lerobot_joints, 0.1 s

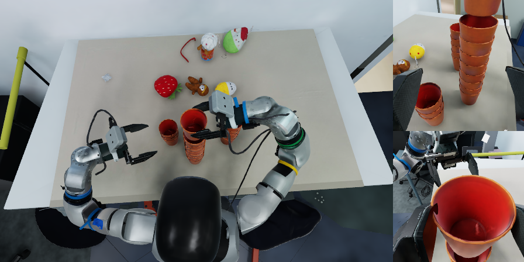R joints -98 -59 22 -3 87 70 45, 235 -13 355, 5 94 -35, 100 -5 2, 67. L joints -12 72 46 -28 -68 58 -58, 230 119 275, 30 -92 -24, -95 -31 -1, 81. Camera 2 1 872, 38 -3 -93, -9 -100 0
{"right_j1.pos": -97.7, "right_j2.pos": -58.9, "right_j3.pos": 22.4, "right_j4.pos": -3.0, "right_j5.pos": 87.1, "right_j6.pos": 70.2, "right_j7.pos": 45.0, "right_grip.pos": 81, "left_j1.pos": -11.8, "left_j2.pos": 72.1, "left_j3.pos": 45.7, "left_j4.pos": -28.4, "left_j5.pos": -68.4, "left_j6.pos": 58.2, "left_j7.pos": -57.8, "left_grip.pos": 99}

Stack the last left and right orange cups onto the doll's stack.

{"right_j1.pos": -93.6, "right_j2.pos": -59.2, "right_j3.pos": 21.6, "right_j4.pos": -6.0, "right_j5.pos": 87.1, "right_j6.pos": 68.2, "right_j7.pos": 44.0, "right_grip.pos": 67, "left_j1.pos": -11.8, "left_j2.pos": 72.1, "left_j3.pos": 45.7, "left_j4.pos": -28.4, "left_j5.pos": -68.4, "left_j6.pos": 58.2, "left_j7.pos": -57.8, "left_grip.pos": 100}
